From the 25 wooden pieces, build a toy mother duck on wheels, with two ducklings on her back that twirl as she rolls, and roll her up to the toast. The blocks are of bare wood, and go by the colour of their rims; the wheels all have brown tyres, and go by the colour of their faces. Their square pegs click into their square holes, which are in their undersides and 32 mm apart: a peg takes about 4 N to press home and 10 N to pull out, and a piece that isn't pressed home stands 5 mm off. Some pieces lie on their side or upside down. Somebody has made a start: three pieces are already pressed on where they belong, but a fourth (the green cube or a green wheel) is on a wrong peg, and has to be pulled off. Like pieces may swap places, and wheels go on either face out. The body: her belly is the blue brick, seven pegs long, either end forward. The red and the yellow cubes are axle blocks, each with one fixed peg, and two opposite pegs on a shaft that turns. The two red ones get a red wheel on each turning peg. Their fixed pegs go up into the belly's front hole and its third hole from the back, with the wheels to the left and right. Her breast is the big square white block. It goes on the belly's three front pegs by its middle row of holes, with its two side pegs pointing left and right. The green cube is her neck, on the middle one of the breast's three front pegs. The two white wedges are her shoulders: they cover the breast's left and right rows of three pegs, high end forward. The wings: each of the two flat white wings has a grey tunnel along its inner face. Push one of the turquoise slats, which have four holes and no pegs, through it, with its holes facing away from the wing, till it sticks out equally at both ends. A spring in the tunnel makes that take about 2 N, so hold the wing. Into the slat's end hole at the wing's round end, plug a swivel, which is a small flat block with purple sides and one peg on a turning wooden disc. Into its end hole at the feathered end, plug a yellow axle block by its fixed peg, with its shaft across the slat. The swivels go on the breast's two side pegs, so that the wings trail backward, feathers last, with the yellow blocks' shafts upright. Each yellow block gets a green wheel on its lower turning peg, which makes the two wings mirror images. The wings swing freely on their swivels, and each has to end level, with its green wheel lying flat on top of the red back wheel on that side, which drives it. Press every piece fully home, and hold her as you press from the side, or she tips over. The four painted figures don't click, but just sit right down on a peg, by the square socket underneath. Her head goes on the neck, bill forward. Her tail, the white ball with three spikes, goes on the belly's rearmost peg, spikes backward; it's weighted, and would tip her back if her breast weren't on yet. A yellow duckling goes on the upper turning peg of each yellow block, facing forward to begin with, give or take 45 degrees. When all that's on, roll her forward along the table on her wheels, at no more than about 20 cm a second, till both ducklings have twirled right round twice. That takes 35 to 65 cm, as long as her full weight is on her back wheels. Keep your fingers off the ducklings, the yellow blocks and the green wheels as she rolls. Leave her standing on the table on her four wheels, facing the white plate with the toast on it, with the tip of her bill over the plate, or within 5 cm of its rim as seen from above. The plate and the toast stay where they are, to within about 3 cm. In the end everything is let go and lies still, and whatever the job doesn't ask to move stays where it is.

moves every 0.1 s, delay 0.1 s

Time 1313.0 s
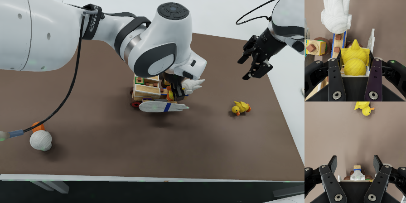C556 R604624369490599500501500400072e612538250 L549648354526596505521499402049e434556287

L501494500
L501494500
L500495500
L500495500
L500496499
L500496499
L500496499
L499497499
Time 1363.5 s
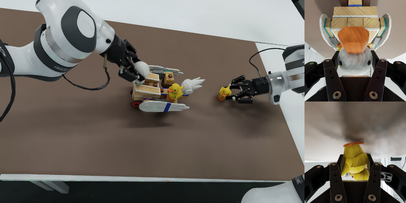C556 R612670377413550496503497400047e626557302 L518634364571570504495500600063e416543268

R499490505502503503490 L498511503
R499489505502502502490 L498511503
R498490504502502502490 L498511503
R498491502502502502490 L498511503
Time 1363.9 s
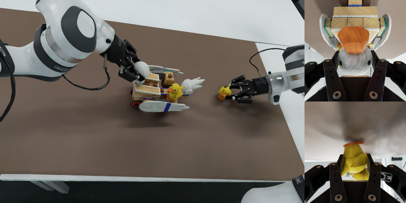C556 R612669378413549497502498400047e626557302 L518634364571570504495500600063e416543268

R498492500 L498511503
R499493498 L498511503
R499494497 L498511503
R499495496 L498511503
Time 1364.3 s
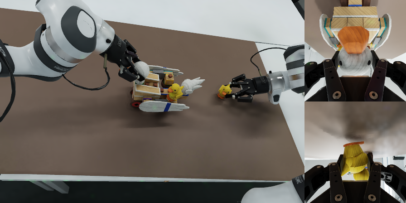C556 R612668379412548499501499400047e626557302 L518634364571570504495500600063e416543268

R499496497 L498511503
R499497497 L498511503
R499498497 L498511503
R499500497 L498511503
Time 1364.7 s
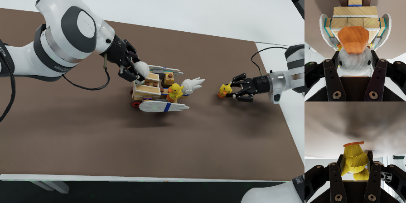C556 R611667379412547499501500400047e626557301 L518634364571570504495500600063e416543268

R499501497 L498511503
R500501498 L498511503
L498511503
L498511503
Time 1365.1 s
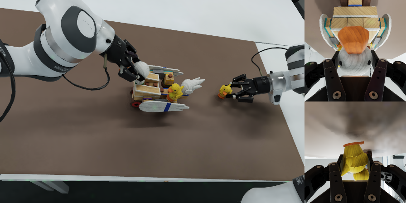C556 R611667378412547499501499400047e626557301 L518634364571570504495500600063e416543268

L498511503
L498511503
L498511503
L498511503
L498511503
L498511503
L498511503
L498511503
L498511503
L498511503
L498511503
R500504501499499500490 L498511503
R500507501 L498511503
R500509501498499501490 L498511503
R501512501498499502490 L498511503
R501515501497499502490 L498511503
R501517501496499503490 L498511503
R501515502497499502490 L498511503
R501512503498499502490 L498511503
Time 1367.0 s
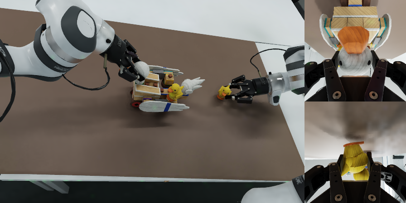C556 R611669377412547498501497400047e626557301 L518634364571570504495500600063e416543268

R502509505 L498511503
R502507505 L498511503
R502506506 L498511503
R502506505 L498511503
R502506505 L498511503
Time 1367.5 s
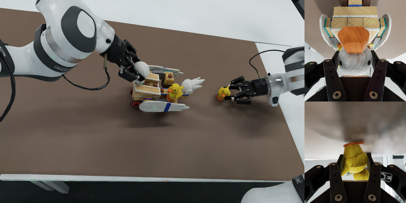C556 R611670378412547498501497400047e626558302 L518634364571570504495500600063e416543268

R501505503 L498511503
R501505502 L498511503
R502505501 L498511503
R502505501 L498511503
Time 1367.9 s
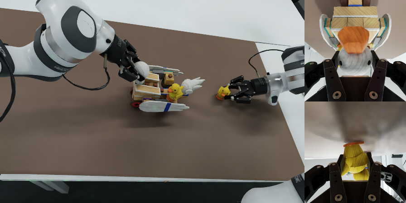C556 R611670378411545496502497400047e627559304 L518634364571570504495500600063e416543268

R502505500 L498511503
R502505500 L498511503
R502505500 L498511503
R502505500 L498511503
R502505500 L498511503
R502505501496501501490 L498511503
R502504502494501502490 L498511503
R501504503491501503490 L498511503
R501504503489500503490 L498511503
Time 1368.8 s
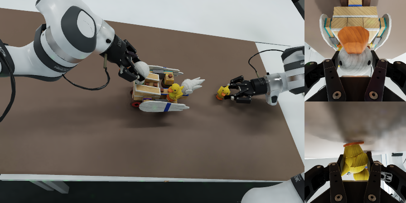C556 R611670379410544495502493400047e628561305 L518634364571570504495500600063e416543268

R501503503489500503490 L498511503
R500503503489499503490 L498511503
R500502502491499501490 L498511503
R501502501494499500490 L498511503
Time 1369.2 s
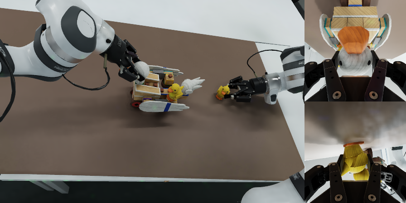C556 R611671380408539492502485401047e629564308 L518634364571570504495500600063e416543268

R501502499496499499490 L498511503
R501501498497499499490 L498511503
R501501498 L498511503
R501501498 L498511503
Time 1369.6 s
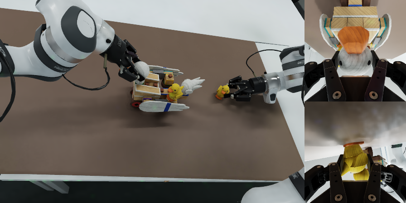C556 R611671380408539491502483401047e629565309 L518634364571570504495500600063e416543268

R501501498 L498511503
R501501498 L498511503
R501501497 L498511503
R501501497 L498511503
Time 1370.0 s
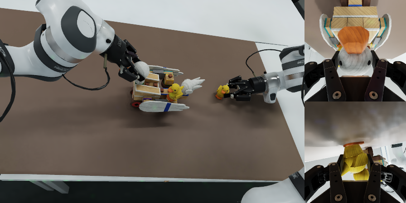C556 R611671380408539490502482402047e629565309 L518634364571570504495500600063e416543268

R501501497 L498511503
R501501497 L498511503
R501501497 L498511503
R501501497 L498511503
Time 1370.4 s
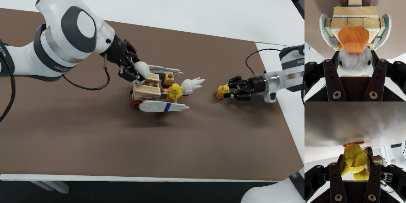C556 R611671380409539490503481402047e629566309 L518634364571570504495500600063e416543268

R501501497 L498511503
R500501499 L498511503
R499501500 L498511503
R499501500500500500522 L498511503
R499501500500500500522 L498511503
R499501500500500500522 L498511503
R499500502500500501516 L498511503
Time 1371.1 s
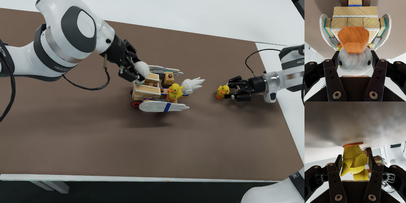C556 R611672379409540489504480402066e630566309 L518634364571570504495500600063e416543268

R499497504 L498511503
R499495504 L498511503
R499494504 L498511503
R498495503 L498511503
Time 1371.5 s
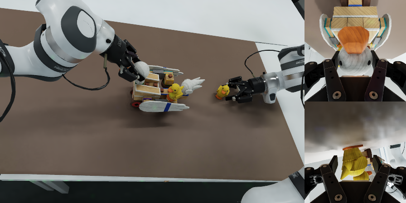C556 R611672380409540489504481402069e630566310 L518634364571570504495500600063e416543268

R498495502 L498511503
R498496501 L498511503
R499496500 L498511503
R499497500 L498511503
R499497500 L498511503
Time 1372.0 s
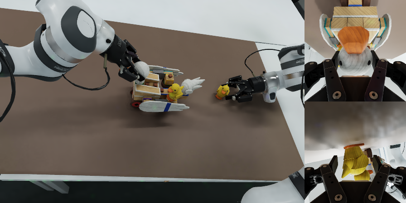C556 R611672380409539489504481402069e630566310 L518634364571570504495500600063e416543268

R499497501 L498511503
R499498501 L498511503
R499498501 L498511503
L498511503
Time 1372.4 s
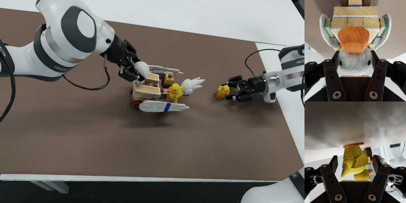C556 R611671380408539489504481402069e630566310 L518634364571570504495500600063e416543268

L498511503
L498511503
L498511503
L498511503
L498511503
L498511503
L498511503
L498511503
L498511503
R503498500 L498511503
R507497500 L498511503
R515490501 L498511503
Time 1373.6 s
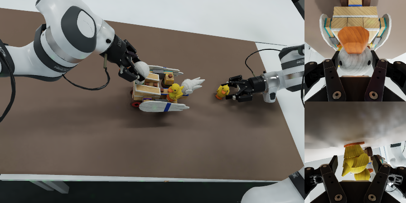C556 R611671380408538489503481402069e630566309 L518634364571570504495500600063e416543268

R523484502501500499500 L498511503
R524478504506495493500 L498511503
R521476504511489486500 L498511503
R511479502520478475500 L498511503
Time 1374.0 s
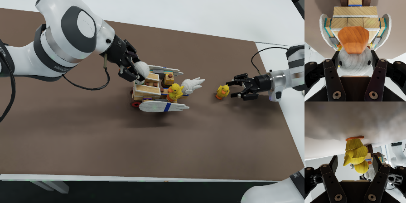C556 R617666382409541491503485401069e630564307 L518634364571570504495500600063e416543268

R501483501528469467500 L498511503
R493488502532460461500 L498511503
R488490501532455459500 L498511503
R487492499529450460500 L498511503
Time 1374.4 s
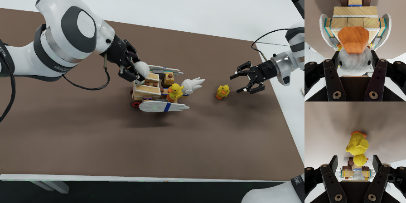C556 R617660384433572480534506406069e621556300 L518634364571570504495500600063e416543268

R489493498526448461500 L498511503
R494495498520453467500 L498511503
R498496499515459473500 L498511503
R502501499510472482500 L498511503
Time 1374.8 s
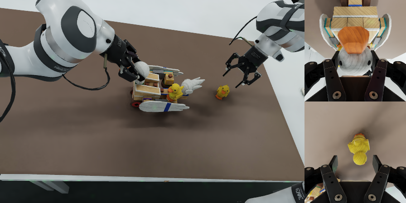C556 R612657384473593476574504433069e611548292 L518634364571570504495500600063e416543268

R506505499507482489500 L498511503
R508512498504489494500 L498511503
R508516497503492496500 L498511503
R507516498503493496500 L498511503
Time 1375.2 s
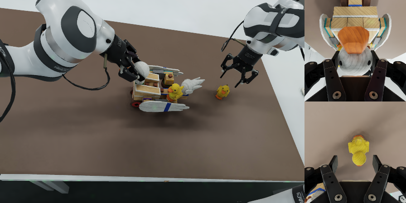C556 R611659383481595477580502441069e609547289 L518634364571570504495500600063e416543268

R506514500503493496500 L498511503
R505509502503493496500 L498511503
R505506503503494496500 L498511503
R505503504503494496500 L498511503
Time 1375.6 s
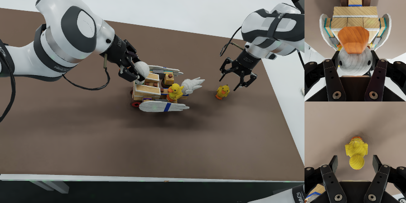C556 R612662382481596477581502441069e609547289 L518634364571570504495500600063e416543268

R505503504502494496500 L498511503
R505502504502494496500 L498511503
R505502504502494496500 L498511503
R503502504502495497500 L498511503
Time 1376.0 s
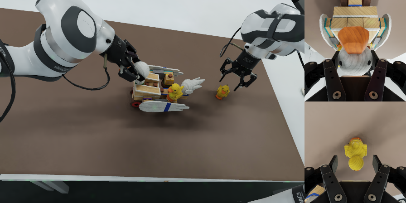C556 R613662382483596478582501443069e609547289 L518634364571570504495500600063e416543268

R501501503502496498500 L498511503
L498511503
L498511503
L498511503
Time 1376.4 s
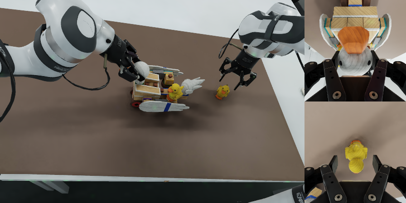C556 R613663383486597479584500446069e609547289 L518634364571570504495500600063e416543268

L498511503
L498511503
L498511503
L498511503
L498511503
L498511503
R500505498 L498511503
R499510497 L498511503
R499515495 L498511503
R498518495 L498511503
R497518496 L498511503
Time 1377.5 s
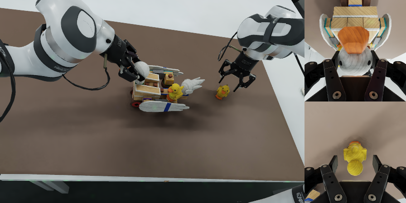C556 R613666382486597479584500446069e609547289 L518634364571570504495500600063e416543268

R496516497 L498511503
R496514499 L498511503
R496510501 L498511503
R496510502 L498511503
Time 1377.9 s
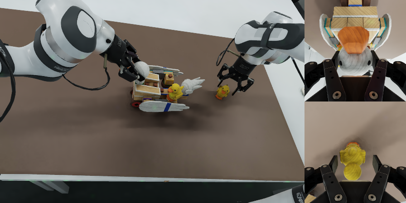C556 R613669380487597479584500446069e609547289 L518634364571570504495500600063e416543268

R496511502 L498511503
R496513502 L498511503
R496513502 L498511503
R496512503 L498511503
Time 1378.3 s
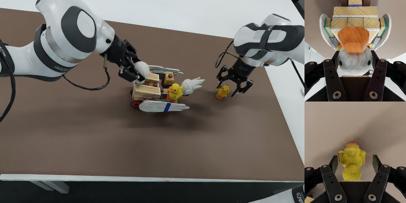C556 R613671379487597479584500446069e609547289 L518634364571570504495500600063e416543268

R496510504 L498511503
R496508505 L498511503
R496507505 L498511503
R496506505 L498511503
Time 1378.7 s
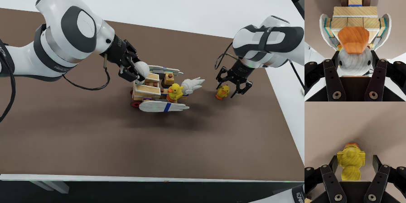C556 R612672379487597479584500446069e608547290 L518634364571570504495500600063e416543268

R496506505 L498511503
R497504505 L498511503
R497501505499501502460 L498511503
R498499505499501502460 L498511503
